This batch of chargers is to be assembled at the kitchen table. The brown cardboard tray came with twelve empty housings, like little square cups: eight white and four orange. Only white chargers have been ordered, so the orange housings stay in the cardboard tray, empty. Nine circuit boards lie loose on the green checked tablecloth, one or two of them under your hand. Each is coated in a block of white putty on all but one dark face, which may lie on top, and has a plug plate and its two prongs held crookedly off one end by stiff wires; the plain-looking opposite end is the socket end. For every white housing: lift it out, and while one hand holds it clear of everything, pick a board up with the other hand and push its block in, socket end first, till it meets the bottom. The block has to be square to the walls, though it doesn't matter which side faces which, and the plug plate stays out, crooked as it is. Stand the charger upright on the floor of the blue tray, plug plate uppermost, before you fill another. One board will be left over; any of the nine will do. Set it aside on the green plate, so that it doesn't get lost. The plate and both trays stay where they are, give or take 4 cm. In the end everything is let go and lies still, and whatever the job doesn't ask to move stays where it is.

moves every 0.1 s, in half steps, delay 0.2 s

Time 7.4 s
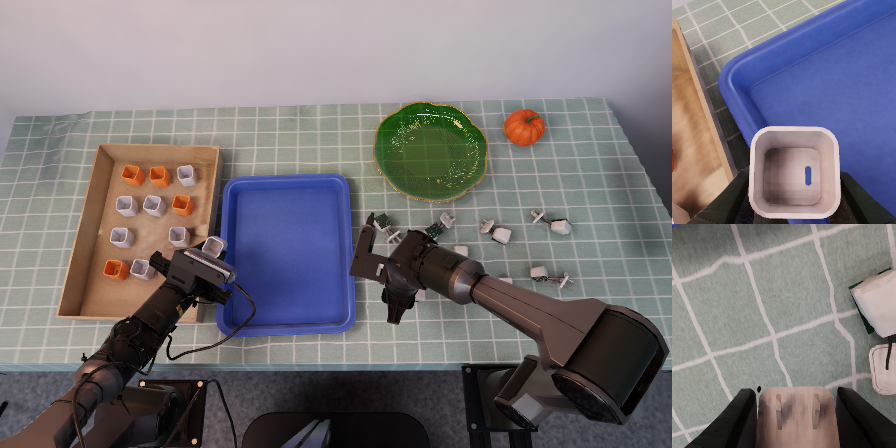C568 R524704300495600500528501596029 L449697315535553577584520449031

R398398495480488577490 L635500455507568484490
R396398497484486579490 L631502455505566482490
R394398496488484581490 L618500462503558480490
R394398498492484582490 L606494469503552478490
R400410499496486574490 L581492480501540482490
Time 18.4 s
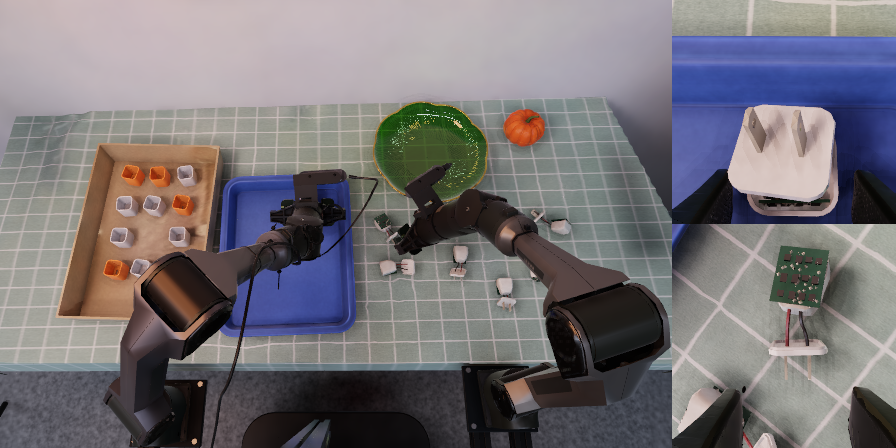C568 R533710327465592516577519561041 L485721348496581558600502504052

hold
hold
hold
hold
hold
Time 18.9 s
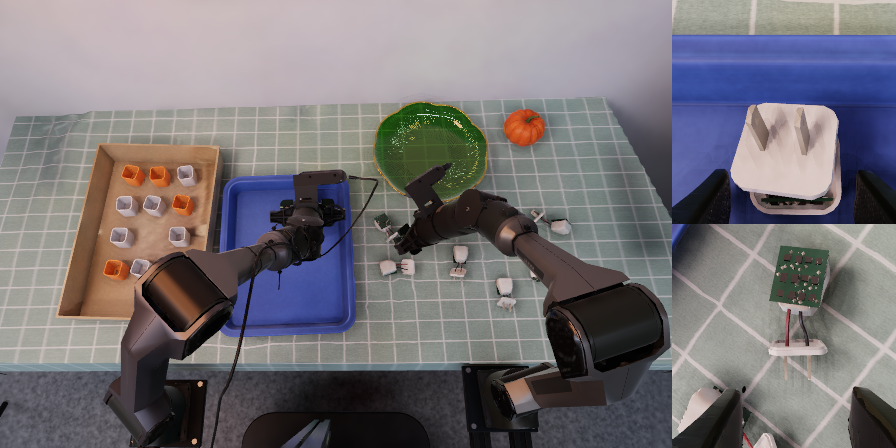C568 R533710327465592516577519561041 L485721348495581558600502505052

hold
hold
L501484490
L501468478
L494446468502504500500
L482430461502506500500
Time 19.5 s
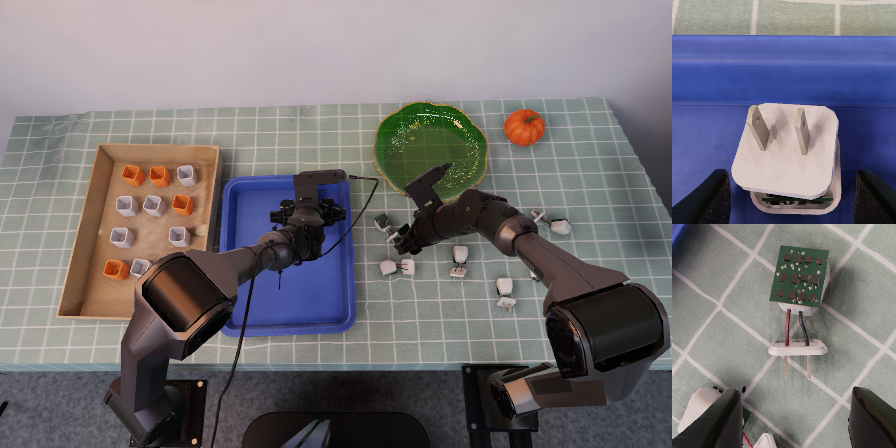C568 R533710327465592516576519562041 L485719347495581558600502505052

L438430465504514502500
L399436471506522504500
L363452479508526504500
L346462488510528503500
L342474492512526501500
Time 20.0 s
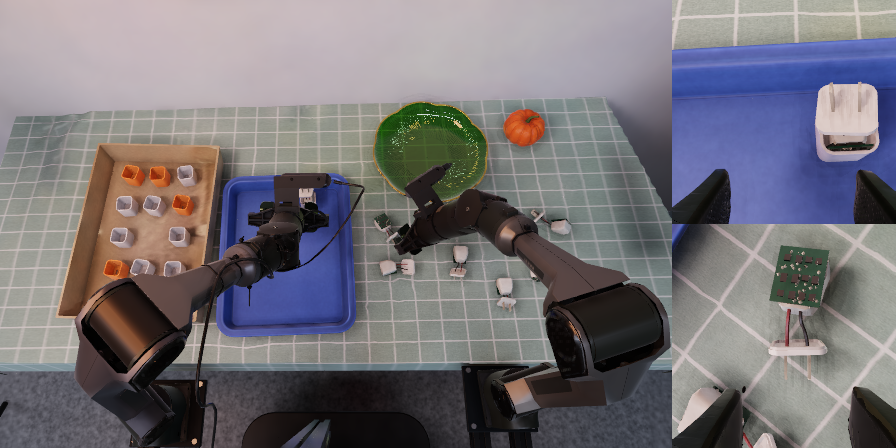C568 R533710327465592516576519562041 L467706341499580561600505495052

L344480492512522499500
L344488492510516499495
L344492492508514498495
L344500492508512498495
L346506490506510496500
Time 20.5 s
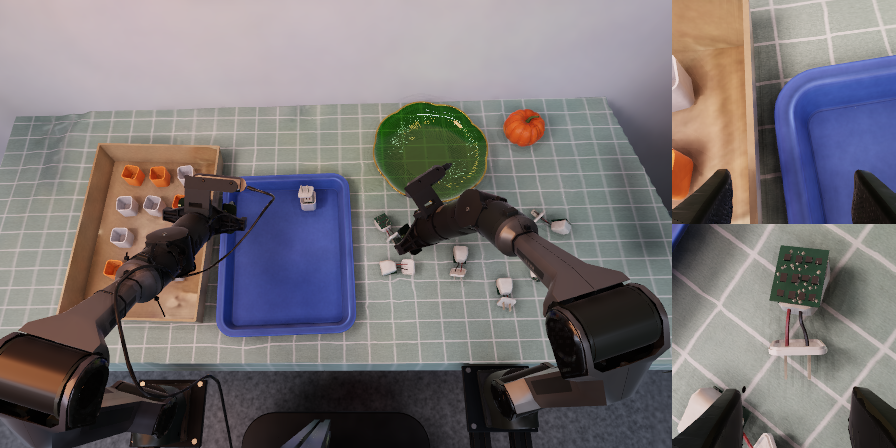C568 R533710327465592516576519562041 L435703341504576565599506487048

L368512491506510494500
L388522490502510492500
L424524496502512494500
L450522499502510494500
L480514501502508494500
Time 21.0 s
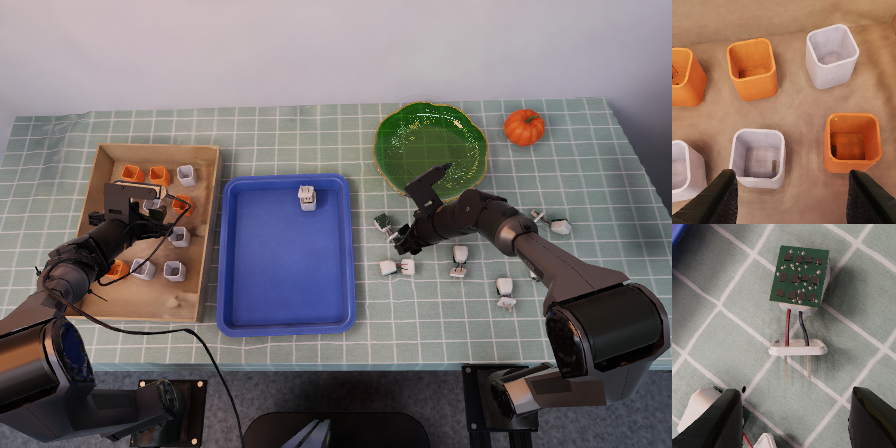C568 R533710327465592516576519562041 L404707339508574567599504485045

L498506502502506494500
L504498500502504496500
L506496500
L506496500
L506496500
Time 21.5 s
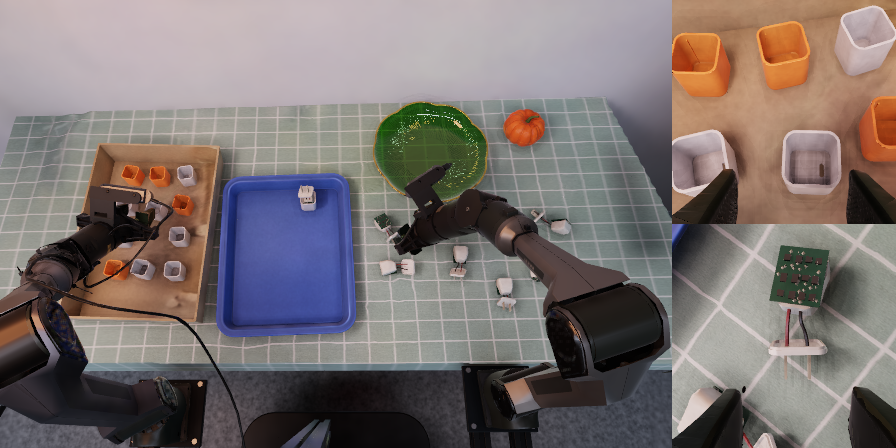C568 R533710327465592516576519562041 L403709339509574566598503482045

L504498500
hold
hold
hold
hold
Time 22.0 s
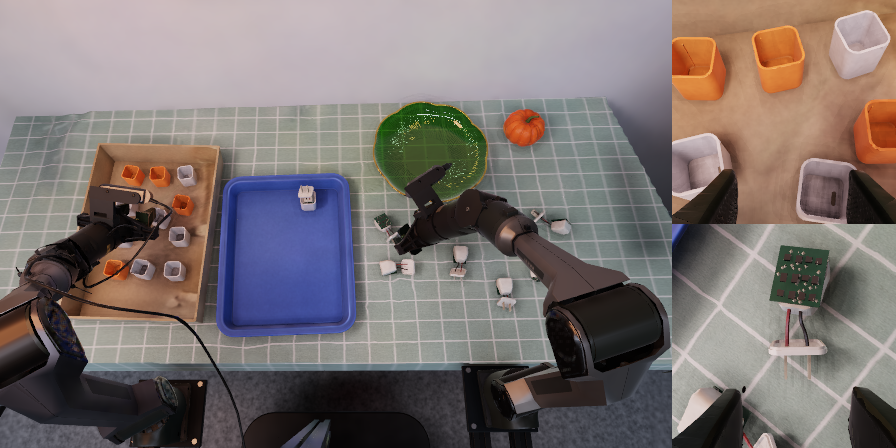C568 R533710327465592516576519562041 L403708340511573567598502481045

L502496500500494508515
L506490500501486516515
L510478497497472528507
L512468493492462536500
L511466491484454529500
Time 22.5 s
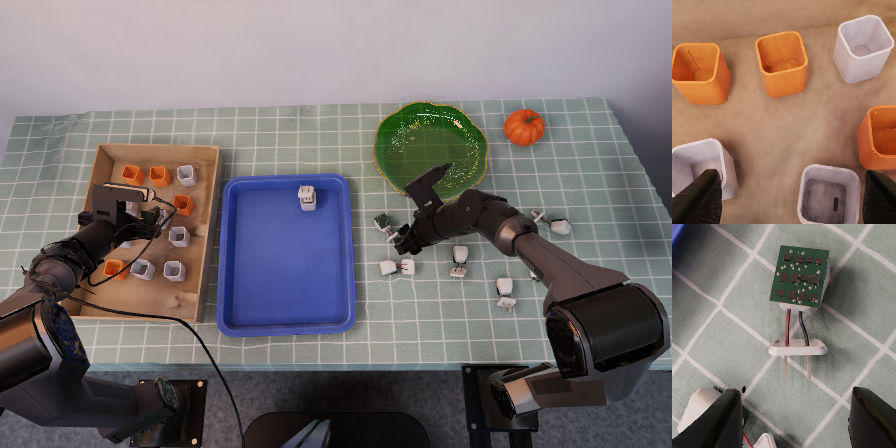C568 R533710327465592516576519562041 L404706341503573568599509486060

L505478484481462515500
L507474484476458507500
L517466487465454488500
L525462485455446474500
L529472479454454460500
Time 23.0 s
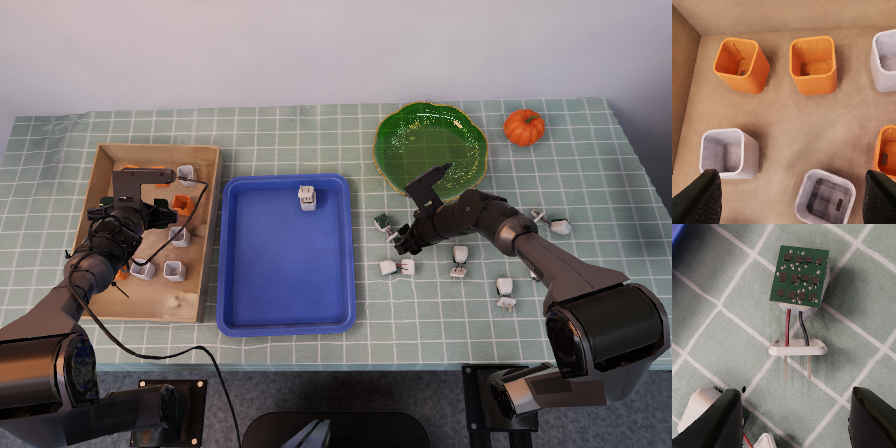C568 R533710327465592516576519562041 L406699341474582551597521515060

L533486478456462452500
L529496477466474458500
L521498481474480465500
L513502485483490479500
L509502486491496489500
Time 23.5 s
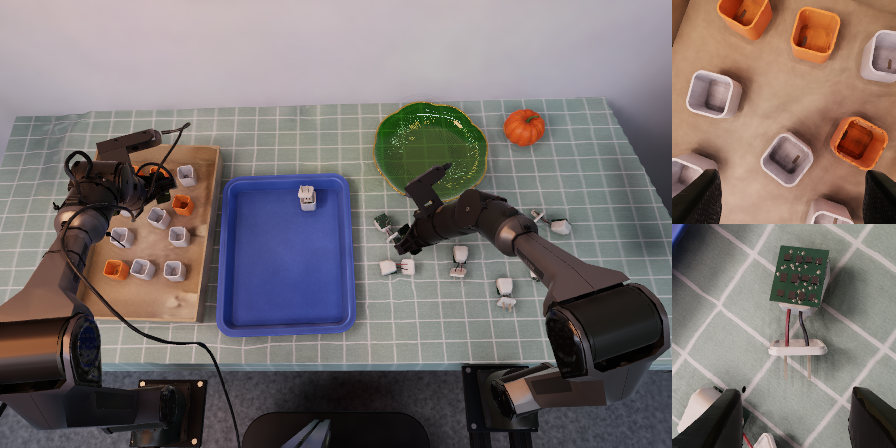C568 R533710327465592516576519562041 L410695340487595528594503534060

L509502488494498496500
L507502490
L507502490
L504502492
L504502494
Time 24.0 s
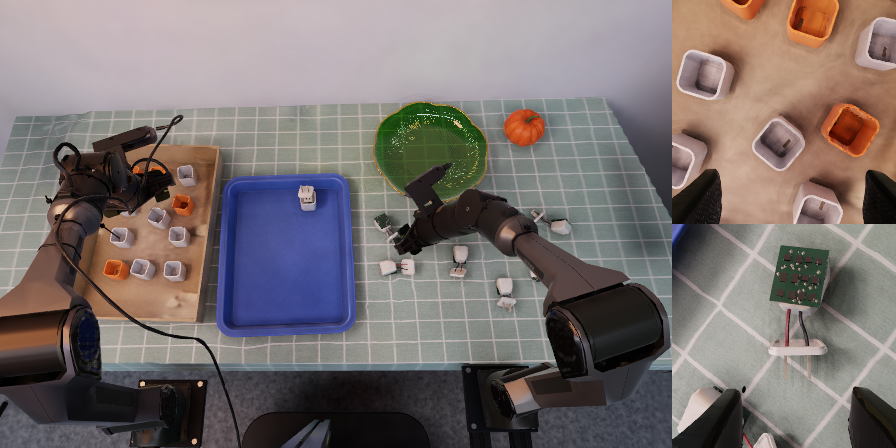C568 R533710327465592516576519562041 L411695339490596525593501536060

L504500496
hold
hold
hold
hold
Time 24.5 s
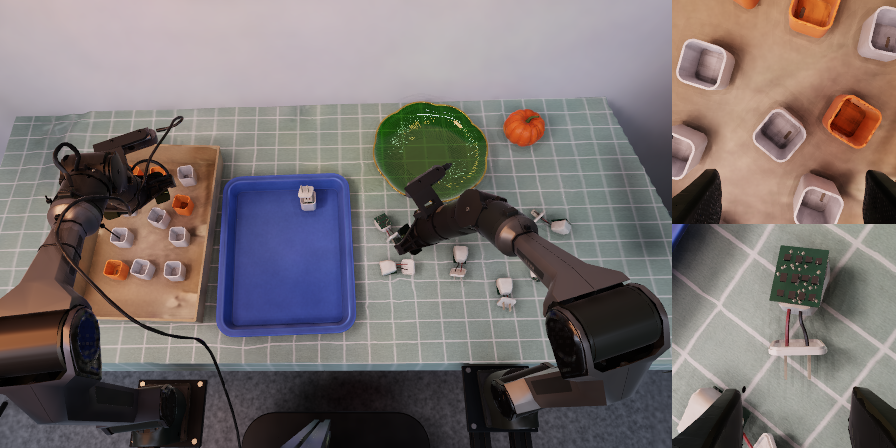C568 R533710327465592516576519562041 L411695338490597523593501536060

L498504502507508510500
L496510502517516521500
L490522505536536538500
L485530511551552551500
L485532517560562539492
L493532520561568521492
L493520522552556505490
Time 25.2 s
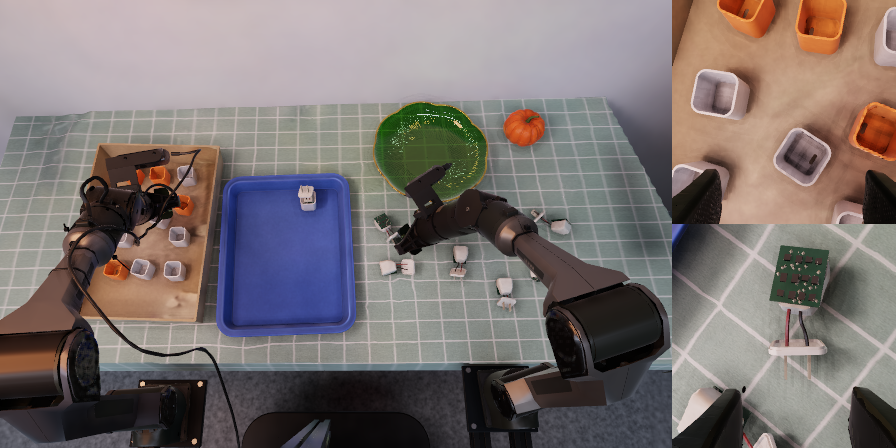C568 R533710327465592516576519562041 L408703338479584551598517512054

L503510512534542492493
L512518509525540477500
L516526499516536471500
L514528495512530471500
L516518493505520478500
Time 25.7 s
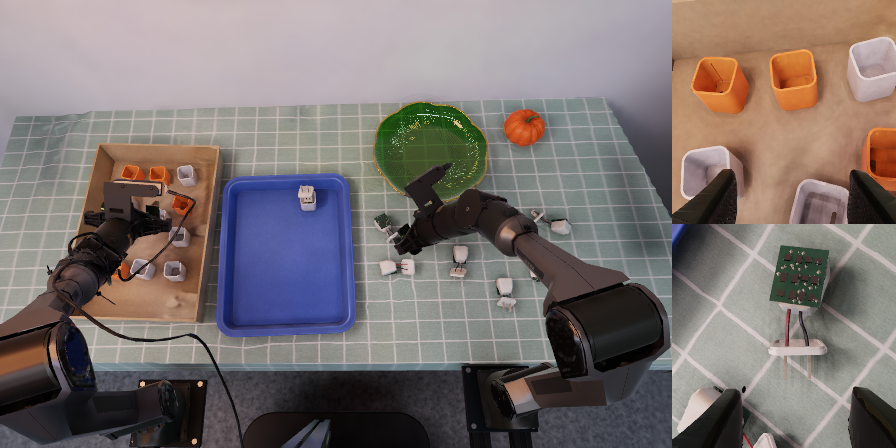C568 R533710327465592516576519562041 L405706341502569572599509489046

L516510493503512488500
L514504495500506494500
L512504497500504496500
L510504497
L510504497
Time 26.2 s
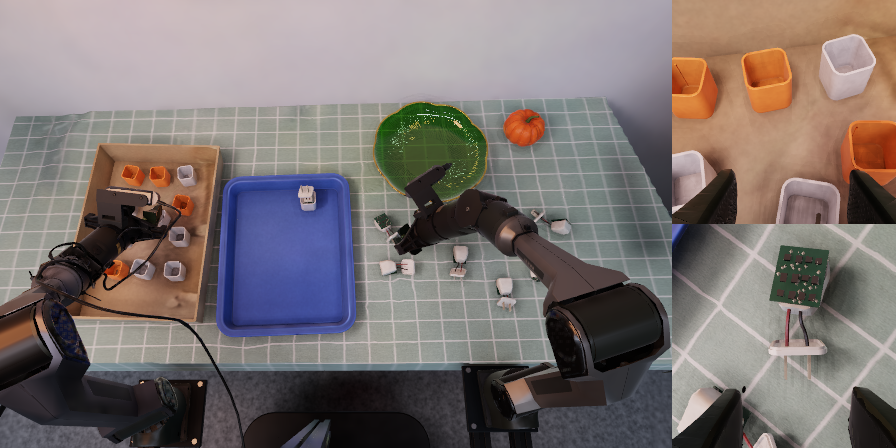C568 R533710327465592516576519562041 L406707341510568573599503484046

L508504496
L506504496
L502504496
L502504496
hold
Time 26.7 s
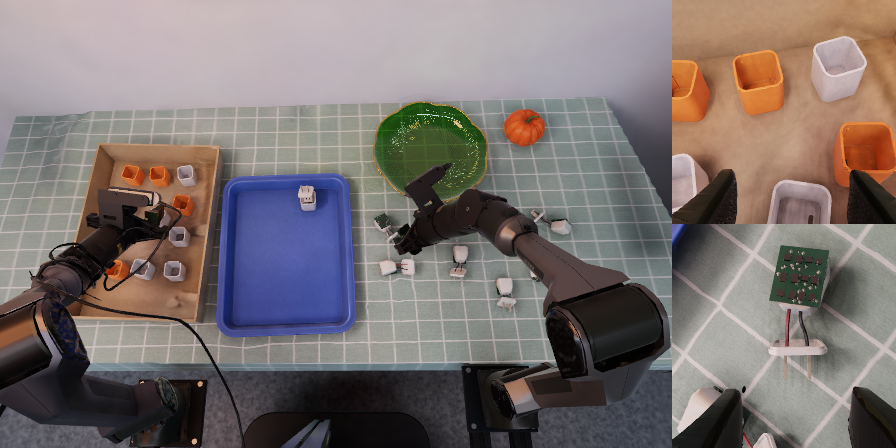C568 R533710327465592516576519562041 L407707341511568573598502483046

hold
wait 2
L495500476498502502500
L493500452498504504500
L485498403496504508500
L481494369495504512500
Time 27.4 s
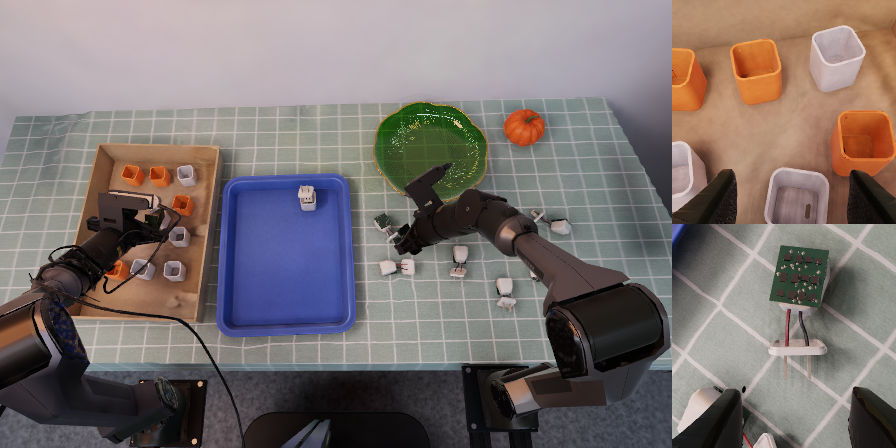C568 R533710327465592516576519562041 L406709335512569571598501482046

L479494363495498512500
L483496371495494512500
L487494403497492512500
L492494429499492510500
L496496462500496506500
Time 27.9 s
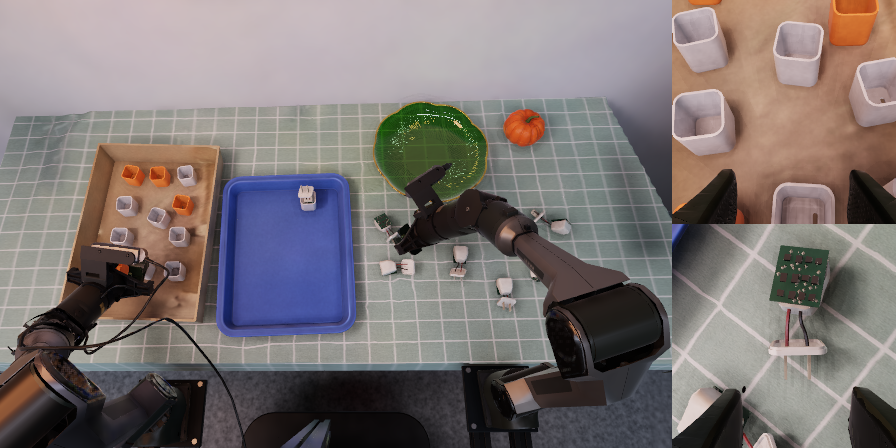C568 R533710327465592516576519562041 L403708309504572569599508486046

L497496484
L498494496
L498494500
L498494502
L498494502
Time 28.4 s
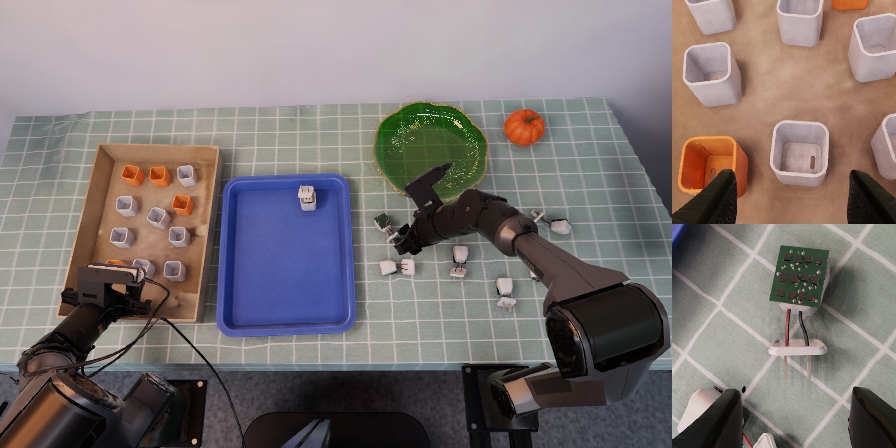C568 R533710327465592516576519562041 L403708306503573569599508487046

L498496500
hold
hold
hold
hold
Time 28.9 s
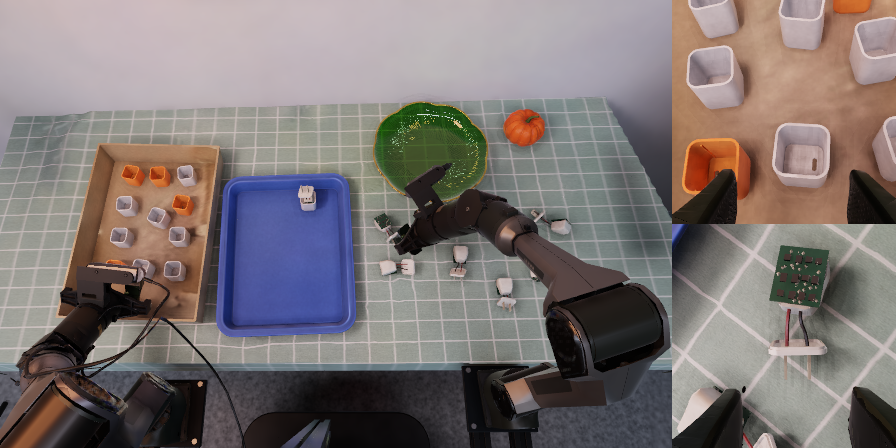C568 R533711327465592515576519562041 L402708306502572569599509487045

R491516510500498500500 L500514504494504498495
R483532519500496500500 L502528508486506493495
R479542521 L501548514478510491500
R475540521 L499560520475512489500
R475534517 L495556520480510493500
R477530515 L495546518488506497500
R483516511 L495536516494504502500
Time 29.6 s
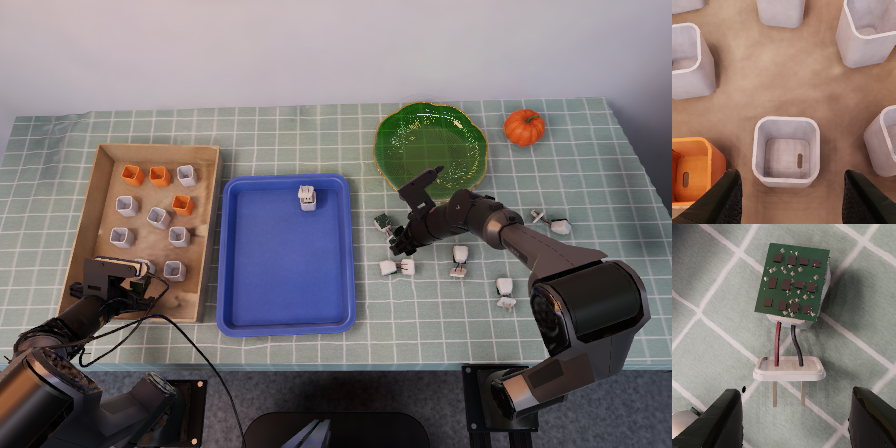C568 R531719329465593514576519563041 L404716308513579560598499480042

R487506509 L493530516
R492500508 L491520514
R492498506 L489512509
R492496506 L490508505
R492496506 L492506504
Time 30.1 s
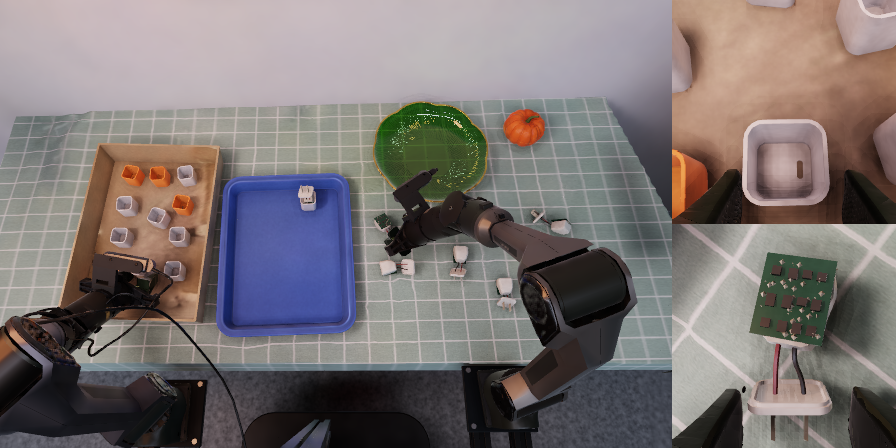C568 R530721330465593514576519563041 L404720310514580558598499478042

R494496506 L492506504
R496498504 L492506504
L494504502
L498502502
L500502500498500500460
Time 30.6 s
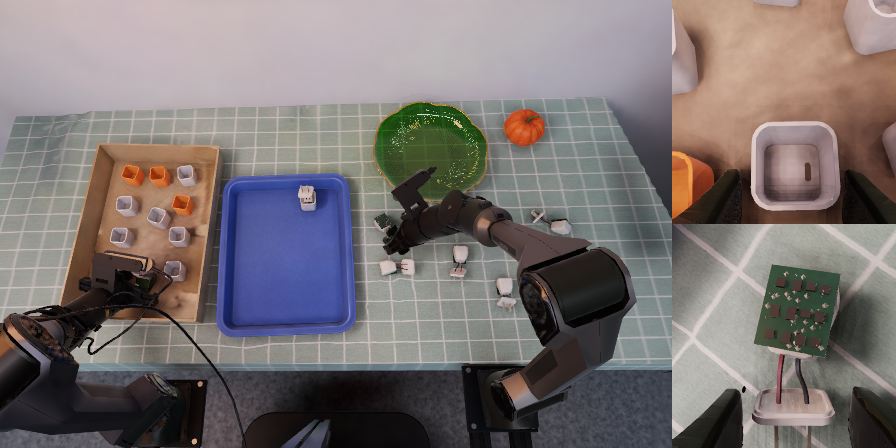C568 R529721331465592515575519563041 L404721310513581558598500478042

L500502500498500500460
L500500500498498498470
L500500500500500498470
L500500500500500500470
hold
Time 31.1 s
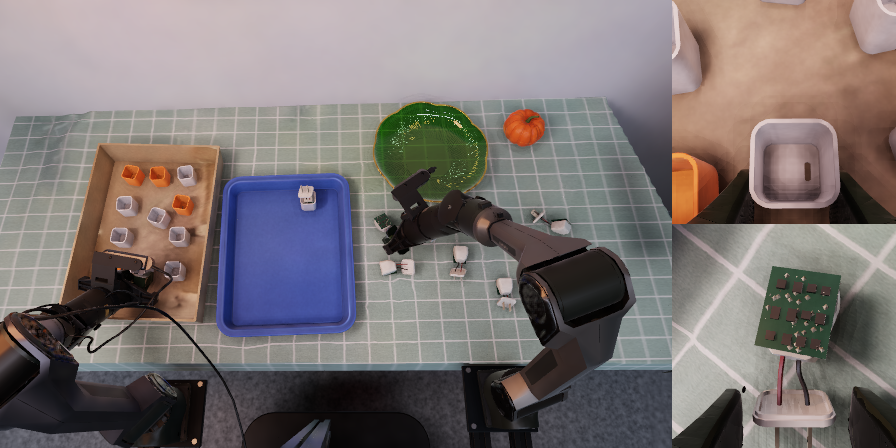C568 R529721331464592515575519563041 L403721311513581557598499479031

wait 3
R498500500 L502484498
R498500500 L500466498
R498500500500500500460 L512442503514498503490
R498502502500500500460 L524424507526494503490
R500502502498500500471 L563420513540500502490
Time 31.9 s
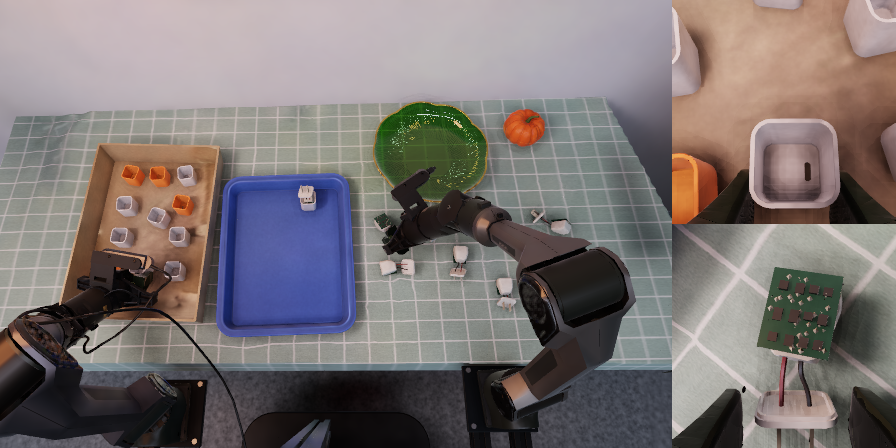C568 R528721331464592515575519563029 L404717310513581558598501478031

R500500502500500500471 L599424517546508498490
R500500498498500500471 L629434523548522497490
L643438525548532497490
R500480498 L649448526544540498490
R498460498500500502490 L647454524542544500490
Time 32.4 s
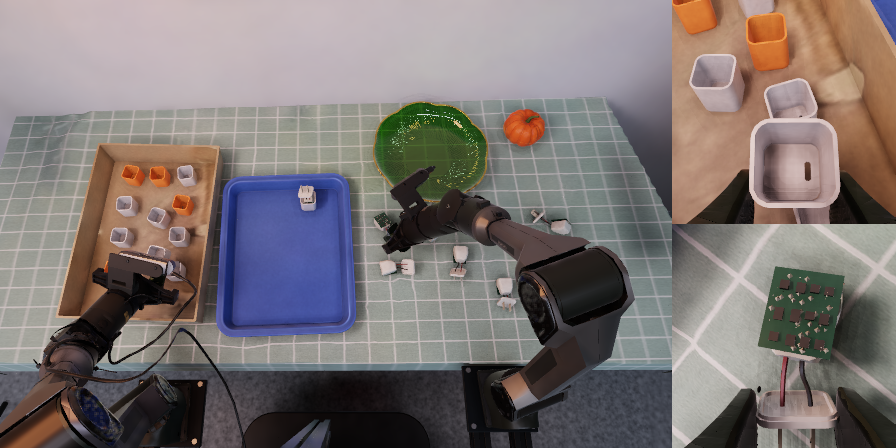C568 R528721331465592515576519563029 L426703315521560577594511466031

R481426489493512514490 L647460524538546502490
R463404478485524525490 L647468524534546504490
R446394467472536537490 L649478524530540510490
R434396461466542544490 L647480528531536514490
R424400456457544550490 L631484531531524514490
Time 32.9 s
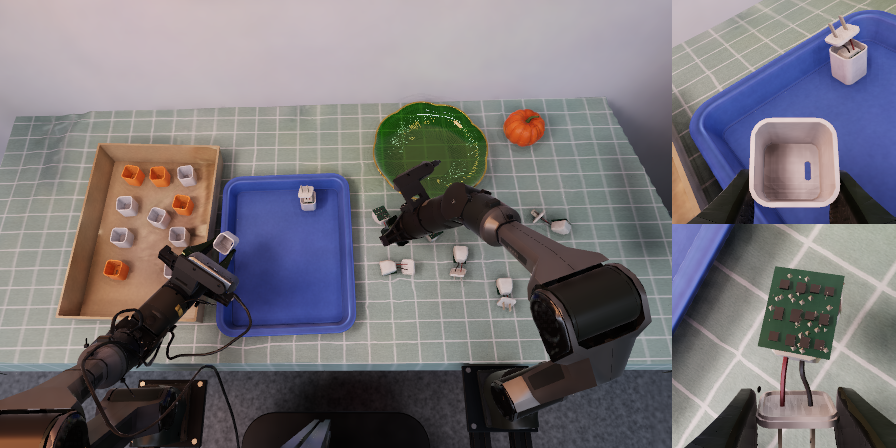C568 R523706329455588514581534548029 L459699319547545576574526438031

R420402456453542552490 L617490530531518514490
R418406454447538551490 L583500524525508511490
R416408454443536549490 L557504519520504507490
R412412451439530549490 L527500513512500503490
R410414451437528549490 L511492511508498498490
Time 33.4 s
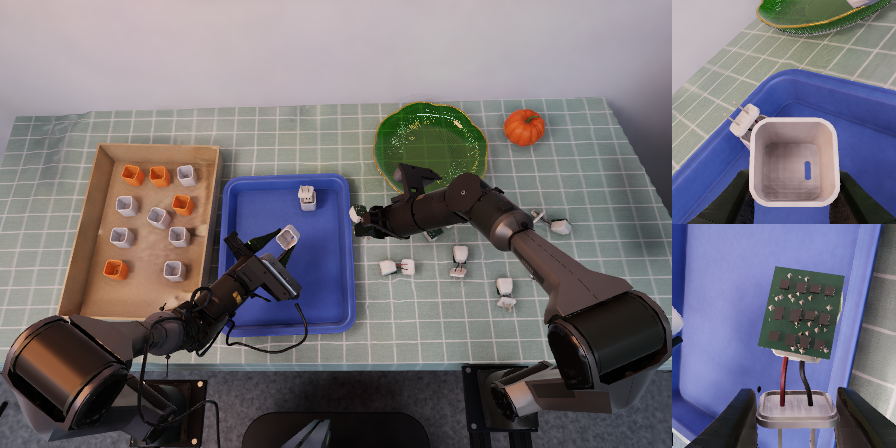C568 R507689321431572503572569505029 L478701323552540575562543434031

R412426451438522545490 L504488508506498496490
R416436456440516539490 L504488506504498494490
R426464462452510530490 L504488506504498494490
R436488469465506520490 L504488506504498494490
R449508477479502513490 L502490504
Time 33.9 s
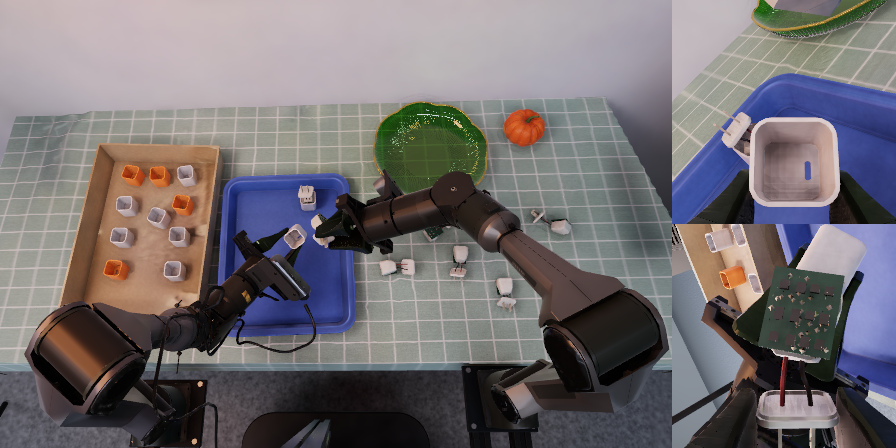C568 R490678313414551492550579466029 L479701323552538576562544435031

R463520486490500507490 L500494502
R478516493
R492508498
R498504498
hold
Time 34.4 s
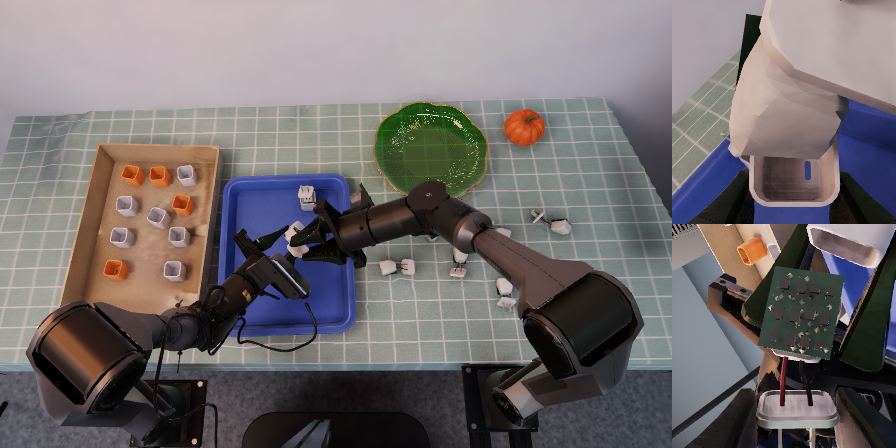C568 R483681311412547488547579460029 L479700324552536577563544436031

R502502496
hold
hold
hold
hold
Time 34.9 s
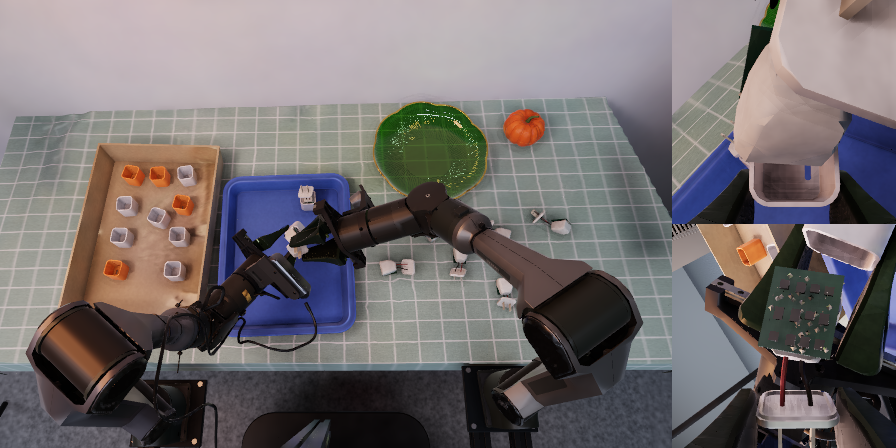C568 R483681311412547488547579460029 L479700324552536577563544436031

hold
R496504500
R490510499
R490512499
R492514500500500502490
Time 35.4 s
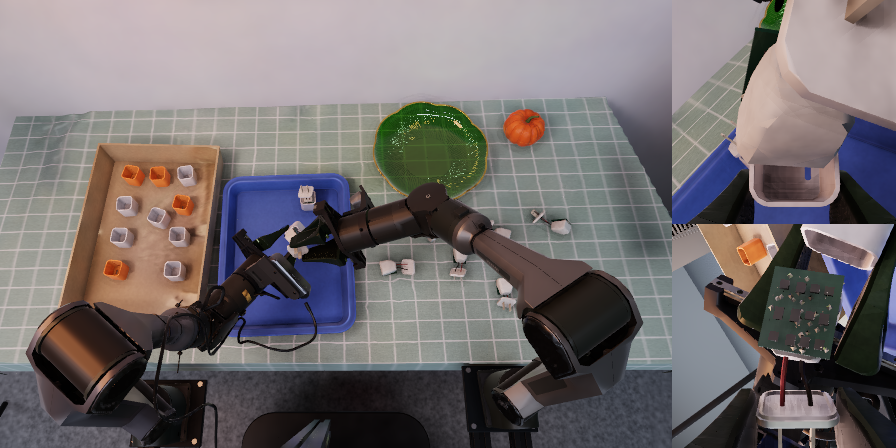C568 R483682311412546489547579460029 L479700324552536577563544436031

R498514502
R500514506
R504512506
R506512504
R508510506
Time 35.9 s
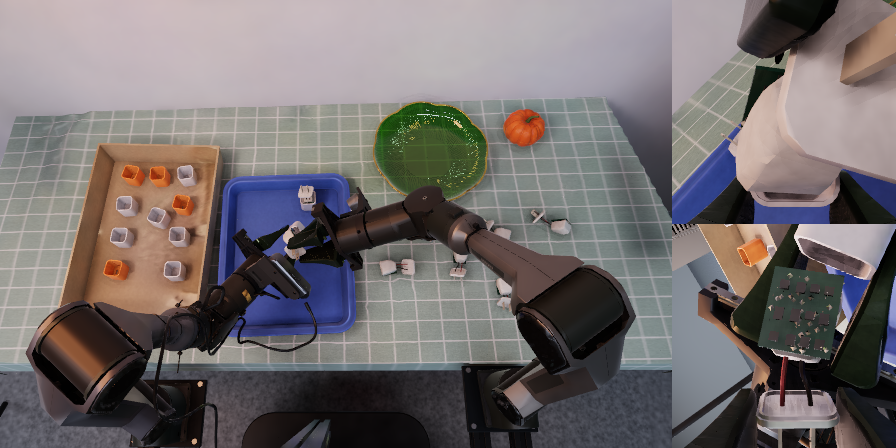C568 R482684311412545488546580461029 L479700324552536577563544436031

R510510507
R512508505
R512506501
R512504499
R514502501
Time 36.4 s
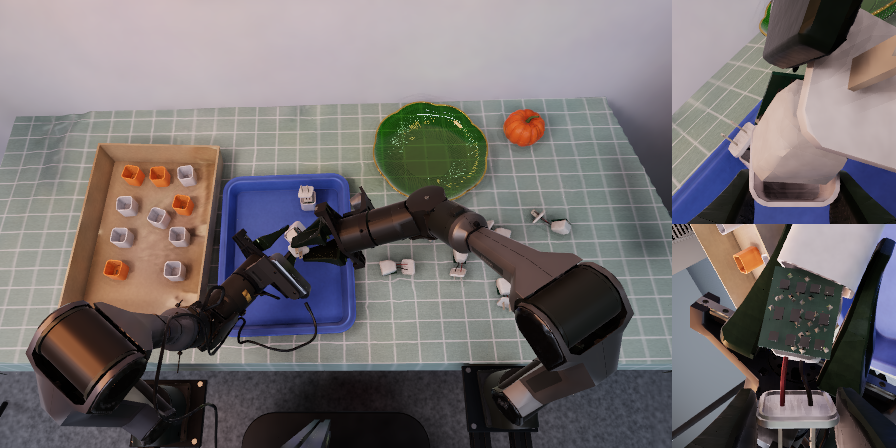C568 R484685312412546489546580461029 L479700324553536577563544436031

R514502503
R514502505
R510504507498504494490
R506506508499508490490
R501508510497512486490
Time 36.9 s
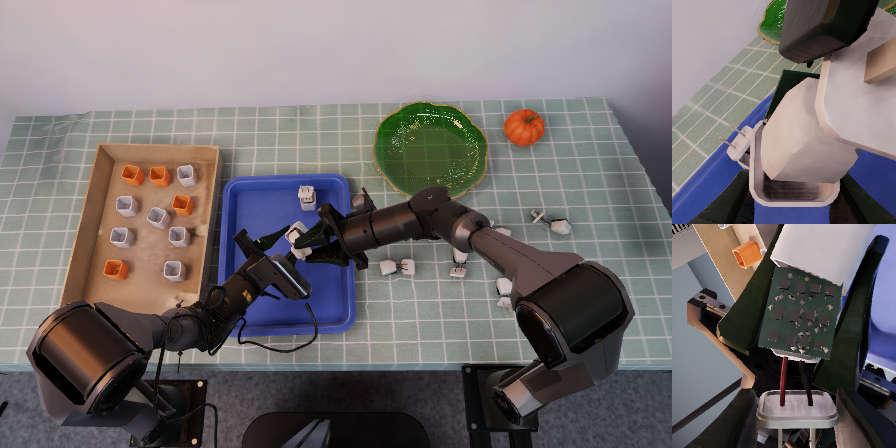C568 R485685312411545488546580461029 L480699324553536577563544436031

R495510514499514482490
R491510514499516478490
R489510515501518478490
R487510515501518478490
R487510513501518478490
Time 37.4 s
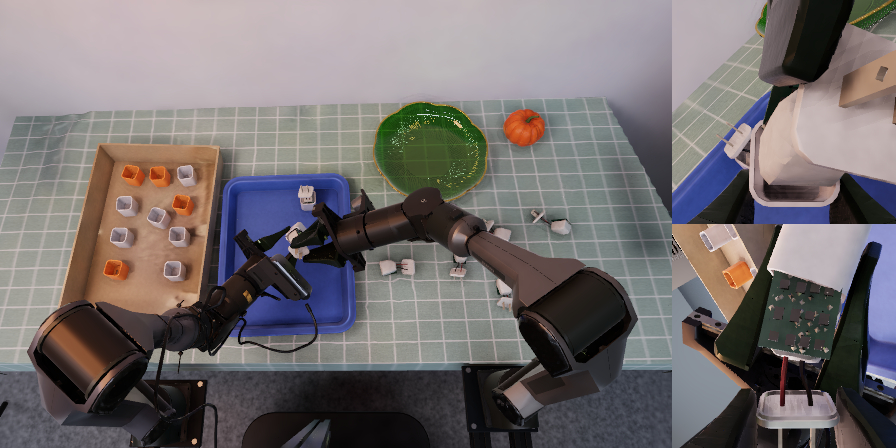C568 R482687312416555495551573454029 L480700323553537576563544436031

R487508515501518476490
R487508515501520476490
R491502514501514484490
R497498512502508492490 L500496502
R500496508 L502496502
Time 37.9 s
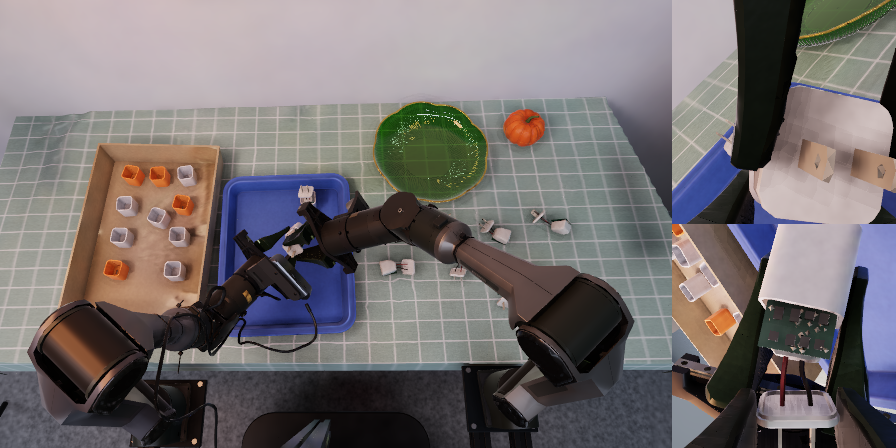C568 R480689314425566503555565448029 L480700323553537576563544436031

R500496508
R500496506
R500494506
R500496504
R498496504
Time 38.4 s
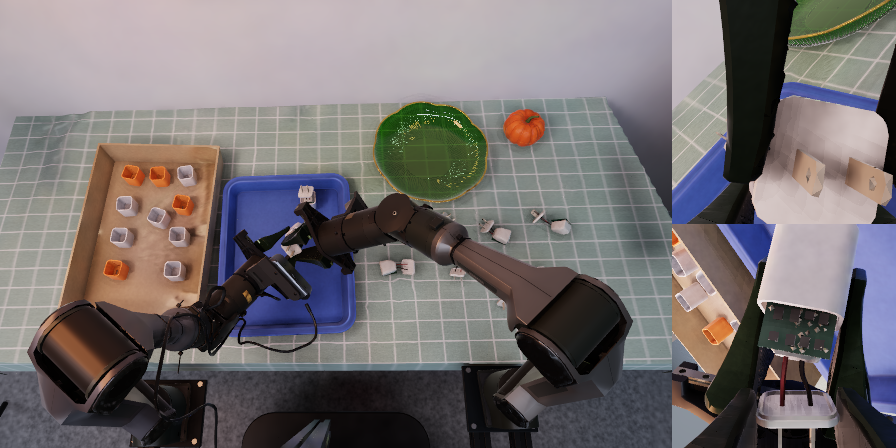C568 R480689314425567503556565448029 L480700323553537576563544436031

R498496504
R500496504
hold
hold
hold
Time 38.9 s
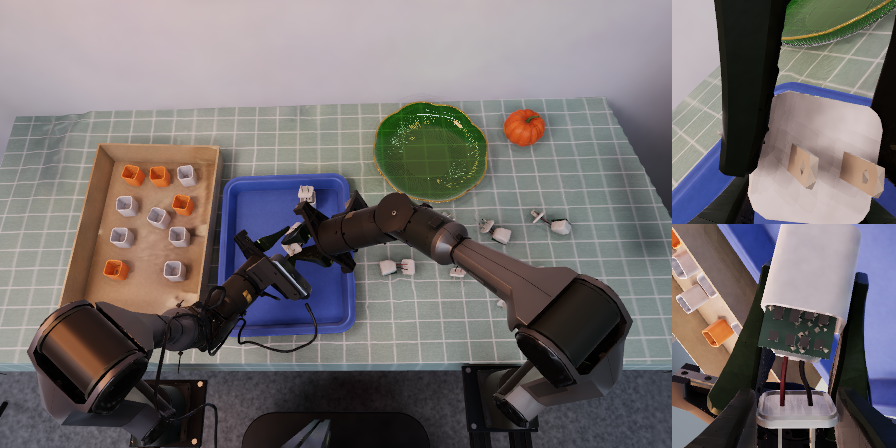C568 R480689314426567503556565448029 L480700324553537577563544436031

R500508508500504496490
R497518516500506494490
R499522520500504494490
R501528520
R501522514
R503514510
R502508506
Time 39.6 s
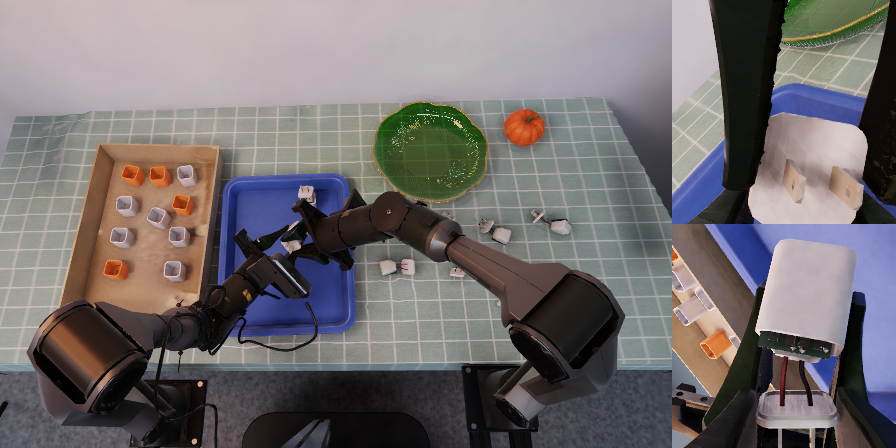C568 R480691317428569505557564448029 L479700324552537577563544436031

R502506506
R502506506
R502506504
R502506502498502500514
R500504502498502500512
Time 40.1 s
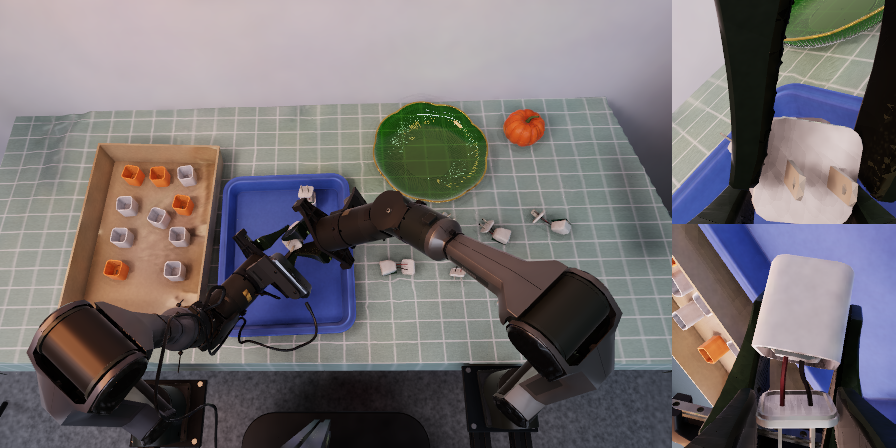C568 R480692317428569505557564448029 L479700324552537577563544436031

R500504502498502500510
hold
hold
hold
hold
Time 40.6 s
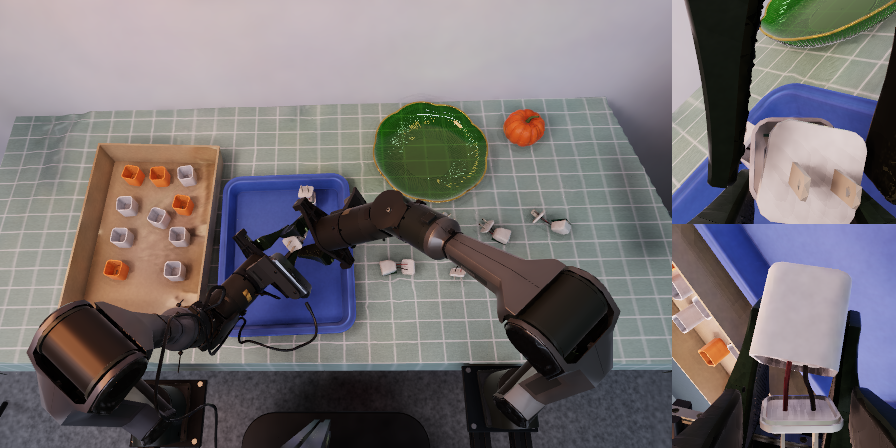C568 R480692318428569505556563446041 L479700324552537577563544436031

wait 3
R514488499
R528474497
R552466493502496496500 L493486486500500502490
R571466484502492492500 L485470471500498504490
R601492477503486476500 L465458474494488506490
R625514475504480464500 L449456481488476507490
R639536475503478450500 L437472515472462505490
